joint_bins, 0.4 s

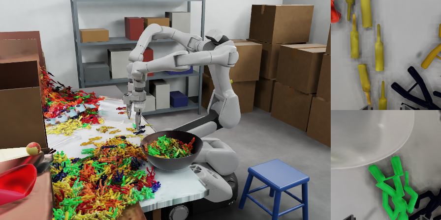R joints 46 -27 -137 -95 -87 49 -17, 502 -147 73, 4 8 -100, -90 44 0, 54. L joints -23 12 111 -64 -153 60 48, 513 -1 65, 4 -4 -100, -47 -88 1, 23. Camera 975 1743 833, -33 -88 -34, -94 35 0

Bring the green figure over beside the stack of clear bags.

124 132 131 130 132 129 132 117 118 128 147 122 106 107 130 49
